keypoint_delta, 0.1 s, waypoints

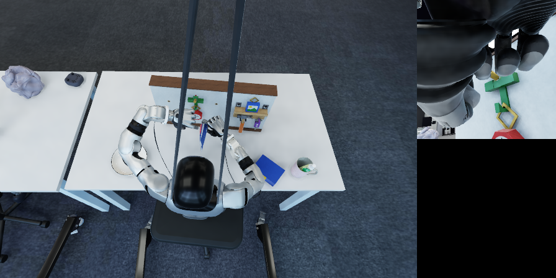R -4 858 549, -88 43 19, -30 -83 48, 16, tips -41 78 127, -38 107 127, -32 75 77, -47 78 73, -57 81 60. L -63 760 475, 14 99 7, 99 -13 -8, 38, tips 12 72 133, 10 124 131, 14 81 76, 29 84 75, 42 84 66. Camera 1057, 2 88 48, 100 -2 0

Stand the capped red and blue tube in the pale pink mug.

R526467499477445516495470502t500500500l500500500 L466466502502501497493501498t500500500i500500500
